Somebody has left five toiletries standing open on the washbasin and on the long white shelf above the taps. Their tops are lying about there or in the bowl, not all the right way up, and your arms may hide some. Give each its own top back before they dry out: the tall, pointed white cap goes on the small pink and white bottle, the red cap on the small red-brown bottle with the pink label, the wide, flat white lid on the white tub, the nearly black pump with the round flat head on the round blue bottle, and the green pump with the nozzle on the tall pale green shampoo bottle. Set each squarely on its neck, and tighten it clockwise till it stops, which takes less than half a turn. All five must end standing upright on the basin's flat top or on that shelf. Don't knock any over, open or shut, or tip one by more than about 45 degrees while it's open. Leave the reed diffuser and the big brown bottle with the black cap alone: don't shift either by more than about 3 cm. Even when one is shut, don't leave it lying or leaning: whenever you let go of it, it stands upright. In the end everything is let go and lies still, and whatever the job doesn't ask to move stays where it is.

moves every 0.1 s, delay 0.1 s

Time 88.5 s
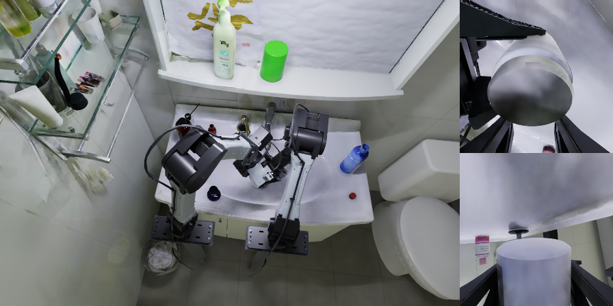C561 R532741353428555457547493412061 L527730359516597518420524444042

R504504497500497498490 L503499491496502498500
R504504496500497498490 L503499491496502498500
R504504496500497498490 L503499491496502499535
R503504497500497498490 L502499492496502499535
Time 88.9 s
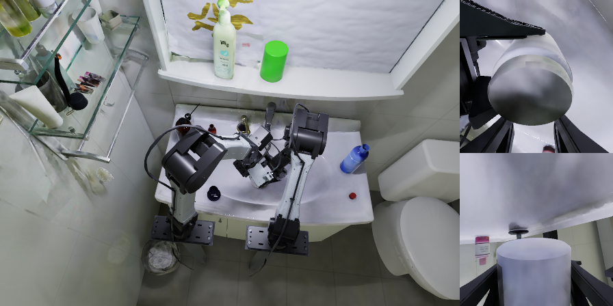C561 R532741353428555458547493412061 L527730358516597517420523444049

R501501495 L503498496499501498519
R499498489495498500490 L503497504
R499497490495499501490 L502497505503500499500
R499497490496499501490 L501497506503500500500
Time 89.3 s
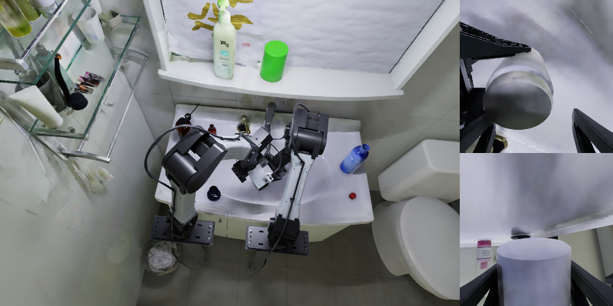C561 R533743355430558459548495412061 L528730355518598511420521444076

R499497491496499501490 L500498505
R498497491496499501490 L498499504502500501500
R499497492496499501490 L496494502501500501500
R499497493497499501490 L494490501500500501500
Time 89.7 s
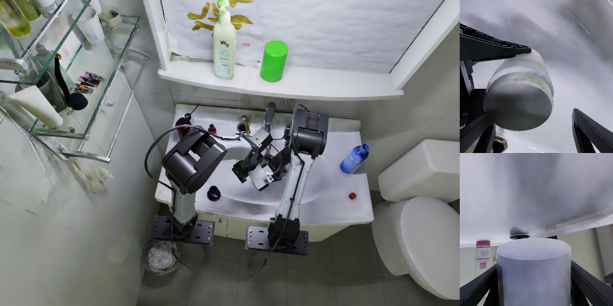C561 R533743354430558458548494412061 L528730354518598510419520445076

R499497495 L496481497499500499500
R500499498 L499474495497499497500
L504473492494491495500
R501502502 L508475490490482494500
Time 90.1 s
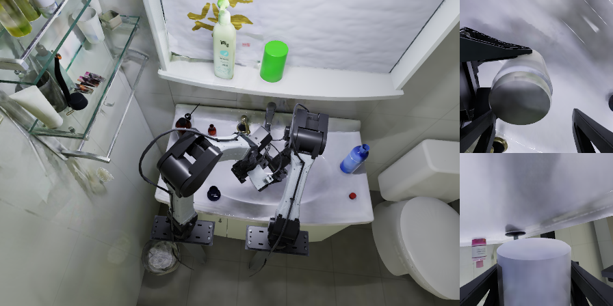C561 R532741352430555455548491413061 L527725351520598506420520444076

R501502502 L509481493487463494500
R501502502 L509484497484448495500
R501502502 L507487503482432497500
R500502502 L506488508481422498500
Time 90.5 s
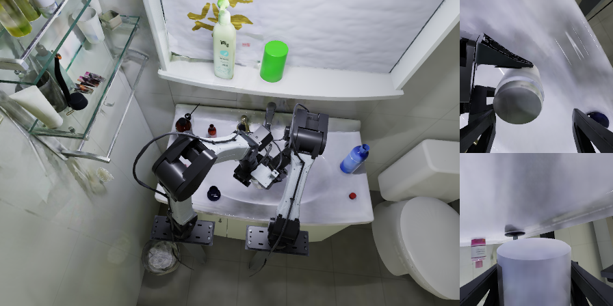C561 R532741352430556455549492413061 L529722347523597499442512420076

R500502502 L506489511481415498500
R500501502 L506489512481412499500
L506488513481411499500
L506488513481410499500
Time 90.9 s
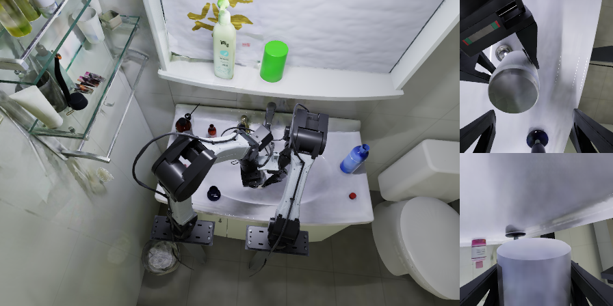C561 R533742352430556456549492413061 L529721347523597495515491401076

L506488514481410499500
L506488514481410499500
L505488515482410499500
L505488516482410500500
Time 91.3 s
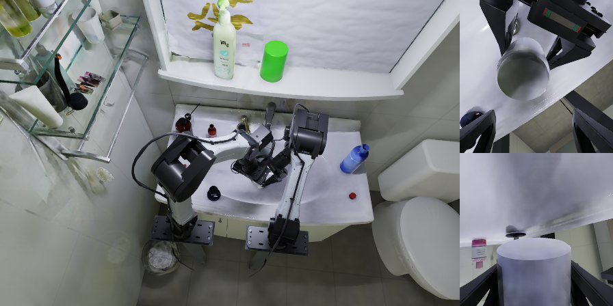C561 R533742352430556456549492413061 L528721347525597493582475449076

L505488516483413500500
L504488517484417500500
L504489517488431500500
L503489517492444500500
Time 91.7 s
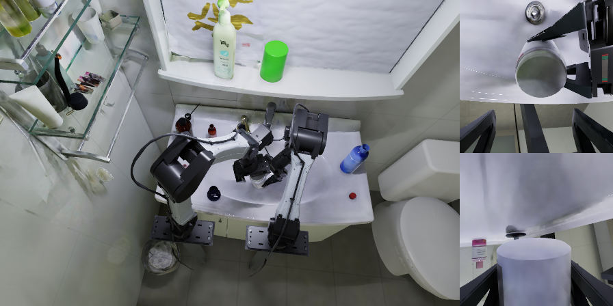C561 R533742352430556456549493413061 L528720347527596493593475527076

L503490517497461500500
L503490517500474500500
L502491517503484499500
L502492516505490499500
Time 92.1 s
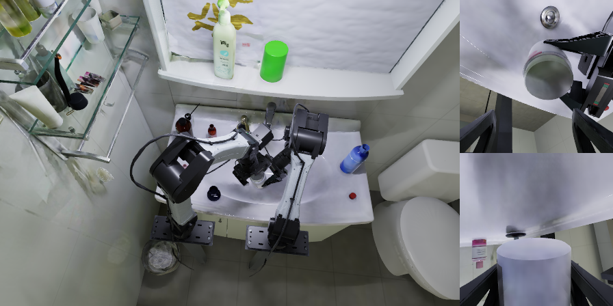C561 R533742352430556456549493413061 L528719347528596494578481560076

L502492516506493500500
L502493516506495500500
L502494515506496500500
L501496512505497500500
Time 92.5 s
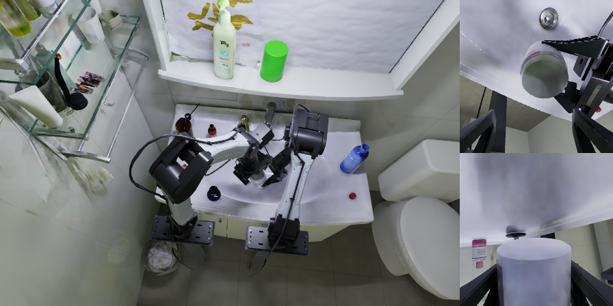C561 R533742352430556456549493413061 L528718348529596496574480564076

L499498508504499500500
L499499506
L499500503
hold
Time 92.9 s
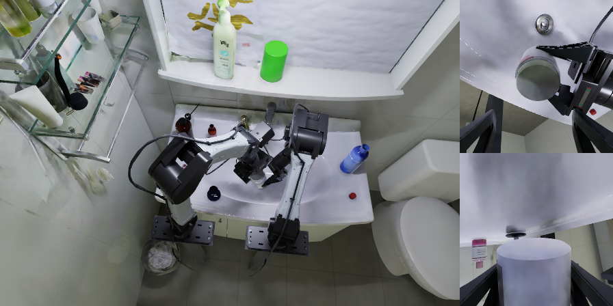C561 R533742352430556456549493413061 L528717350529596500573478565076

hold
hold
hold
L502504504502500500500
L505507509504499499500
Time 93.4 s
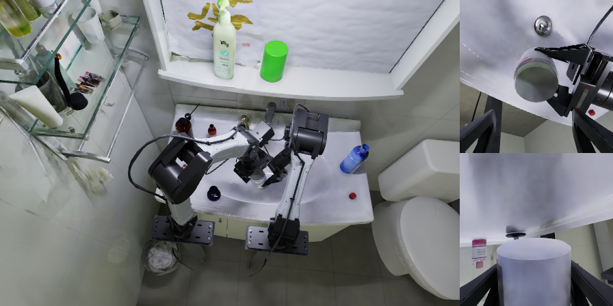C561 R533742352430556456549493413061 L528717350529596501573477565076

L505515510504499500500
L504524508503499501500
L501532503500499504495
L498536498498499505495
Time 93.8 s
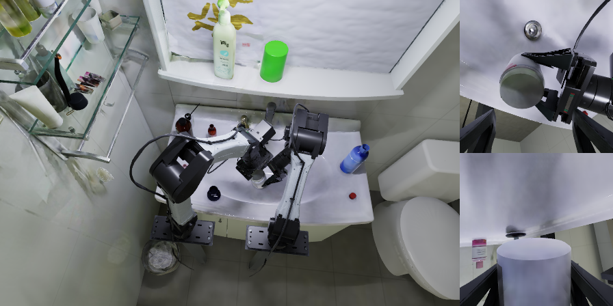C561 R533742352430556456549493413061 L531720354531595506572472564074

L498530496498500504500
L497524495498500503500
L498518495498500503500
L497515494497500503500
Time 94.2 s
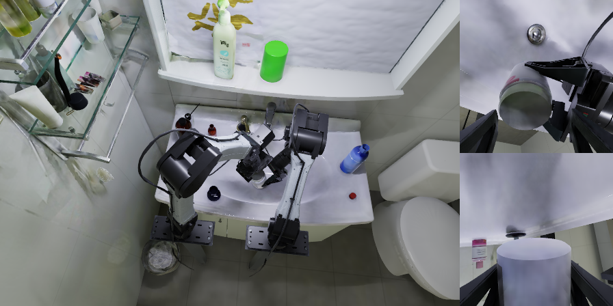C561 R533742352430556456549493413061 L530724355529595507572473564071

L497514493497500503500
L496513493497500503500
L496513493497500503500
L496513492497500504500
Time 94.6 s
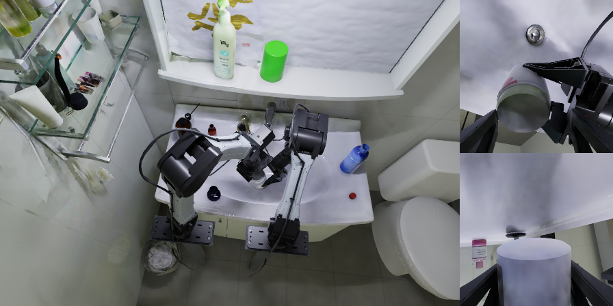C561 R533742352430556456549493413061 L531725355530595507572473564071

L496512493497500503500
L498507495
L499503497
hold
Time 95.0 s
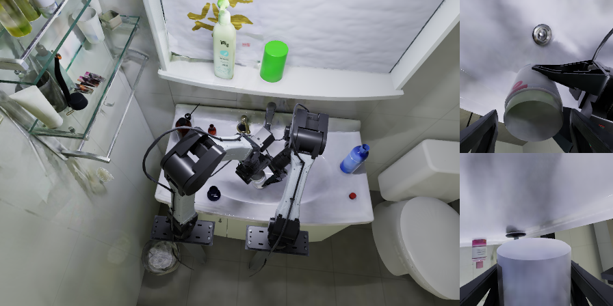C561 R533742352430556456549493413061 L530728353527596504573477564071

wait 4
L500500499
L501501498
L501501497
L501502496
L500501497500500500495
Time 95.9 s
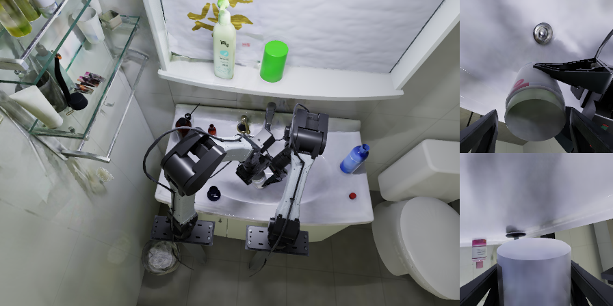C561 R533742352430556456549493413061 L530728352527596504573477564071

L500500499500500500495
L500499500501499500494
L501498501501499500494
L500498500500500500494
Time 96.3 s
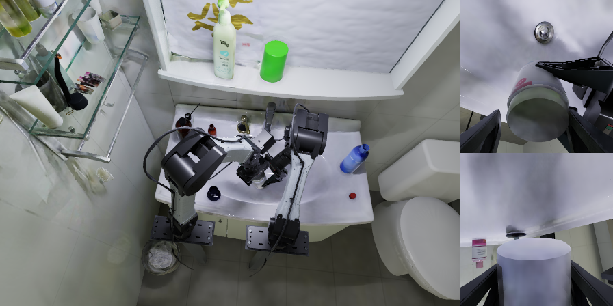C561 R533742352430556456549493413061 L530729352527596504573476564063

L500498500500500500494
L499498500500501500494
L499499499500501501494
L498499499501506501494
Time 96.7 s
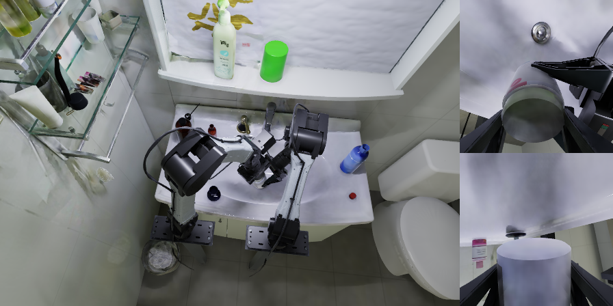C561 R533742352430556456549493413061 L531729352528596505572475564055

L498500499502511502494
L498501499506523502495
L498501498508535503495
R501501498 L499501497512548504507
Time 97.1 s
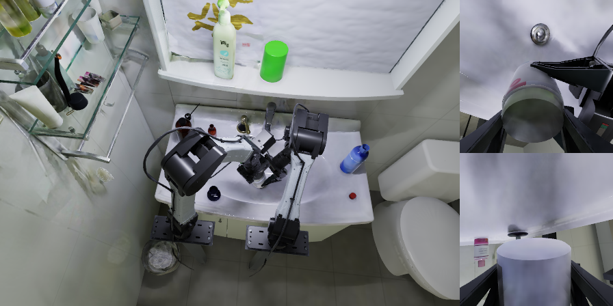C561 R532742353429556458547494412061 L530729353528596506575474561055

R502500496498498499490 L500501495514558504500
R503500496498498499490 L500501494515563505500
R503500495498498499490 L501501493516568505500
R503501495498497498490 L501501492516569505500
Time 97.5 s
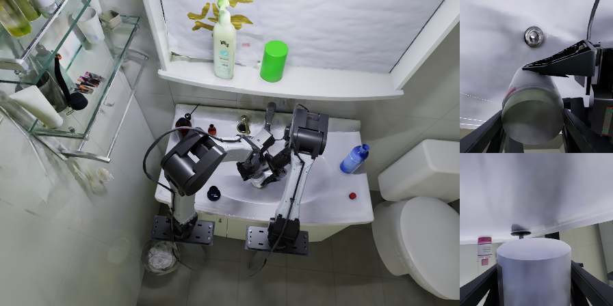C561 R532742354428556459546495411061 L530729355527596507592473527056

R503501495498497498490 L501501492515568505507
R502501497 L500501492512556504500
R502501498 L499502492510548504500
R501501497 L499502492507537504500
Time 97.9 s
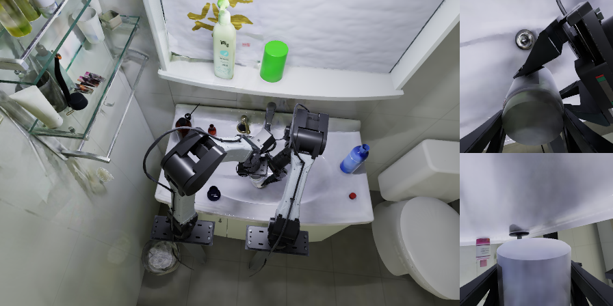C561 R532742353429556458547493412061 L531728355526596507594476478056

R501501497 L499502492505528503500
L498502492502519503500
L497502494501513502500
R498501502 L496502495500509502500
